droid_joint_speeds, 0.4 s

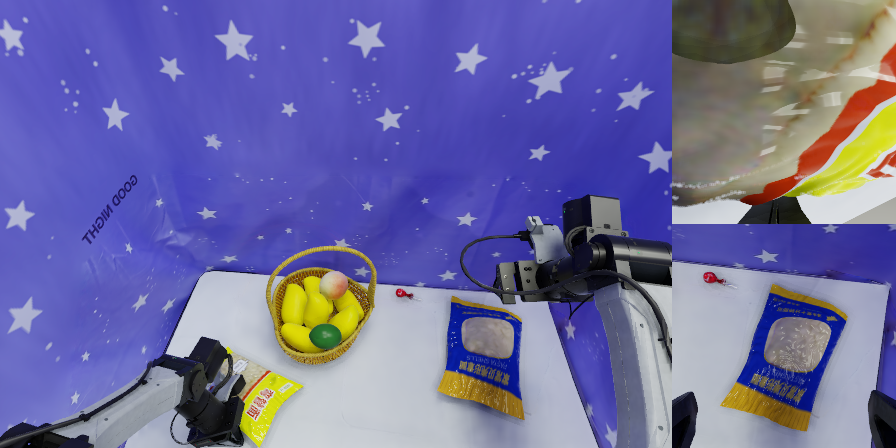R joints -13 78 99 -84 -5 -11, 279 -356 307, 46 -1 -89, -1 -100 1, 98. L joints -16 77 32 -52 26 -17, 123 196 23, -22 -40 -89, 8 -92 39, 0. Camera -71 3 842, 70 -3 -71, -4 -100 0

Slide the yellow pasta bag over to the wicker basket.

[0.02, -0.02, -0.02, 0.01, 0.01, 0.03, 0.00, 0.00, -0.02, 0.01, -0.03, 0.00, 0.00, 1.00]
